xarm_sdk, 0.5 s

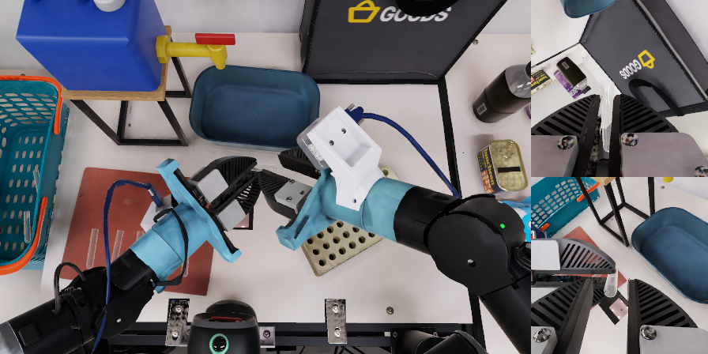R 254 -41 389, 42 67 -62, 72 -66 -23, 29. L 265 -2 351, 72 -65 -23, 62 46 63, 9. Camera 112 -23 849, 28 0 -96, 0 -100 0
right.set_servo_cartesian([254.2, -40.8, 389.3, -159.6, -49.0, 31.7])
right.set_gripper_position(253)
left.set_servo_cartesian([265.3, -2.0, 351.3, 110.3, 47.6, 63.1])
left.set_gripper_position(78)

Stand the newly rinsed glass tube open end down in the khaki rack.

right.set_servo_cartesian([260.1, -28.1, 375.4, -159.6, -49.4, 31.9])
right.set_gripper_position(231)
left.set_servo_cartesian([265.2, -1.9, 351.4, 110.2, 47.5, 63.0])
left.set_gripper_position(0)
